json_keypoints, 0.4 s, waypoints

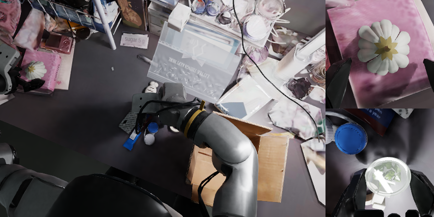R 266 40 21, -2 5 -100, 94 33 0, 44. L 222 433 47, 57 -8 -82, -11 -99 2, 76. Camera 99 -14 727, 24 10 -97, 37 -93 0
{"right": {"points": [267.6, 34.9, 140.7, 235.2, 29.8, 20.9, 295.9, 50.8, 20.8]}, "left": {"points": [153.7, 442.6, 145.9, 216.3, 385.2, 48.5, 226.7, 480.9, 46.4]}}

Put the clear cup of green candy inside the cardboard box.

{"right": {"points": [267.7, 37.2, 144.6, 239.3, 35.2, 25.1, 288.9, 52.8, 24.6]}, "left": {"points": [140.6, 448.0, 208.7, 207.4, 390.3, 114.1, 218.6, 486.2, 112.8]}}
